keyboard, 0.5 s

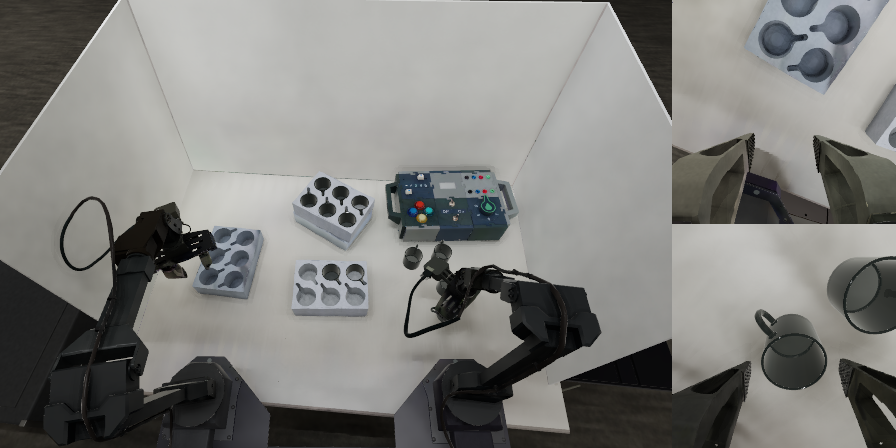R 291 963 330, 0 100 2, 75 -1 66, 67. L -349 788 365, 1 100 1, 92 -1 39, 46. Camera 1030, -2 85 53, 100 2 0

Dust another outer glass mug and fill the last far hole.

R> f10 l1 x10
